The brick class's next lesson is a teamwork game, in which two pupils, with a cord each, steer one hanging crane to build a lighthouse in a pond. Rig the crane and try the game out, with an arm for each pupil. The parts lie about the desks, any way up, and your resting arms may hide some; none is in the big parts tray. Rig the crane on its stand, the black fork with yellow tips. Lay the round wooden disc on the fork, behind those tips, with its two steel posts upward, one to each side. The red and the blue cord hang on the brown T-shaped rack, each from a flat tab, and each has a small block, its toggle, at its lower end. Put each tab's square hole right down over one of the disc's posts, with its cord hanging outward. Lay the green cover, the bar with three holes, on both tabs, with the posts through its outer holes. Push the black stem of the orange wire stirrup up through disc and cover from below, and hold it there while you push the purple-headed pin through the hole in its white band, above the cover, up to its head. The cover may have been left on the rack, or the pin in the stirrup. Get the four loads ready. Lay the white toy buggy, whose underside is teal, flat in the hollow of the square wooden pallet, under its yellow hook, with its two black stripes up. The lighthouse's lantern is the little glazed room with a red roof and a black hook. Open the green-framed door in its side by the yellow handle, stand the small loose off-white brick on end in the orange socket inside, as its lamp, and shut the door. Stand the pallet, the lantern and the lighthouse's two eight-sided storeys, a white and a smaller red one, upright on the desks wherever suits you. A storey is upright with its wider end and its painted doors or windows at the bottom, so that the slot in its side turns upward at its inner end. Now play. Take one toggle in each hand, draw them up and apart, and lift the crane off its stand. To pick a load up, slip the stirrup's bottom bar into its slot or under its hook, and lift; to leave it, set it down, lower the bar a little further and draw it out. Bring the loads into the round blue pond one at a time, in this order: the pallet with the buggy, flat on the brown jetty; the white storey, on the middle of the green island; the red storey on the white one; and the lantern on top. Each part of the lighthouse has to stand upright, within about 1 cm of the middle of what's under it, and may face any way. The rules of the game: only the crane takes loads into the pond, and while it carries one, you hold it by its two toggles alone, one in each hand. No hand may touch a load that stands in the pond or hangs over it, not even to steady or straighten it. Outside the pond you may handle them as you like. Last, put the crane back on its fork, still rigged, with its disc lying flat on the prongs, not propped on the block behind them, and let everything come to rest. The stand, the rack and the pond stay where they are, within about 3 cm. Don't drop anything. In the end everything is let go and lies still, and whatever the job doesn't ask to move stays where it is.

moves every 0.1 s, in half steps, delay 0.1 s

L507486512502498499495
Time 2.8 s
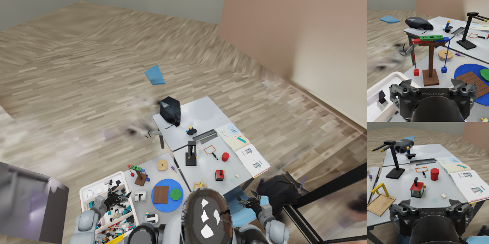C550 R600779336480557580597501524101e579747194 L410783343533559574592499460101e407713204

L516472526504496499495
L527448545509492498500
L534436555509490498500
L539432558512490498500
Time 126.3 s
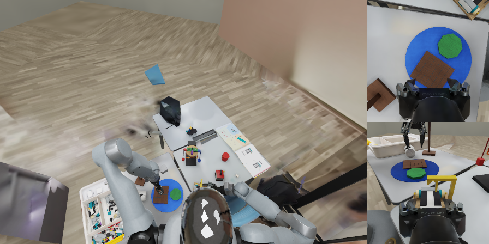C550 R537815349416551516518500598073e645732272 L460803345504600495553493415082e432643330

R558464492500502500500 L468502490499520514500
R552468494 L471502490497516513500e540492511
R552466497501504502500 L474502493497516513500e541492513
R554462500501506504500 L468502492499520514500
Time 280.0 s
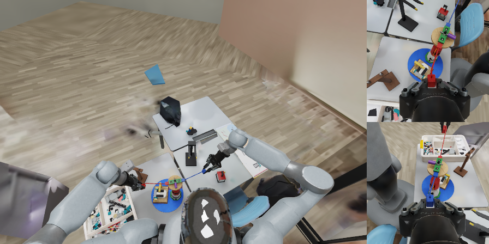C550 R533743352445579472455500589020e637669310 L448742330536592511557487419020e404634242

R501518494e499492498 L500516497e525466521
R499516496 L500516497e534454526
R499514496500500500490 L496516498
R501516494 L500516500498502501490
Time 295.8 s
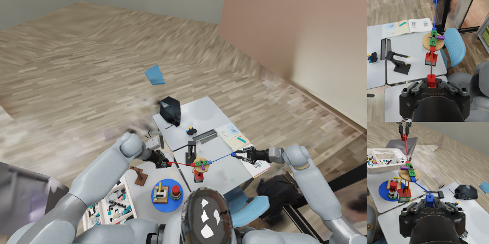C550 R569708363428559536518466592020e656690258 L483707346548587513527500404020e417620254

R452506482 L456504481
R452508482502496499490 L456506481500498500490e498510466
R441510481502496499490 L441508475e496514454
R450510479 L453508484
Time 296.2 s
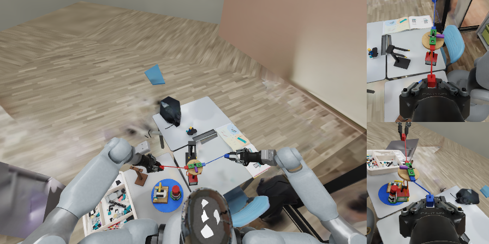C550 R557708360427558535515464592020e656689259 L472708341548586514528500404020e415623245

R452512479500496497490 L455508483500496500490
R444512481502496499490 L441510475
R454510481500494500490 L458508483
R461514483500496500490e500508518 L465508485500498500490
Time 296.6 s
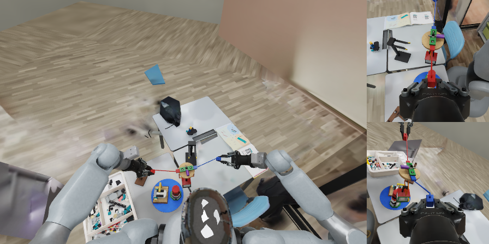C550 R547710357426558534512462592020e656688263 L463710336548586515530500405020e413627238

R457514486502496499490e499508521 L456510481
R463514483 L464508488500496500490
R473512489 L471506490
R474512490500498500490 L471506490
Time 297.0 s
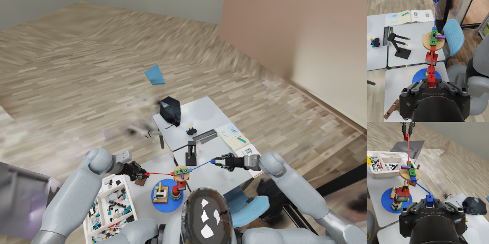C550 R540711355426558533510461592020e656689266 L456712333548586515531499405020e413629234

R473512489 L472506491
R484508493 L482502497
R487508493499498498490 L485502497
R488508494 L483502495
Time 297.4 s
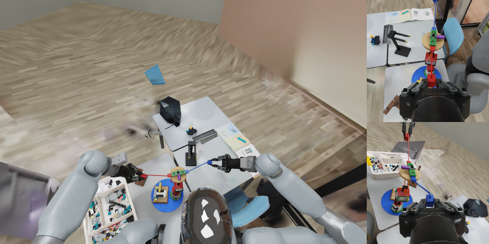C550 R536712353426559532509461592020e655688268 L453713331548586515531499405020e413630232

R487508493 L483502495
R488506494500498500490 L485502497
R491506495 L487500500
R492508496 L487500500
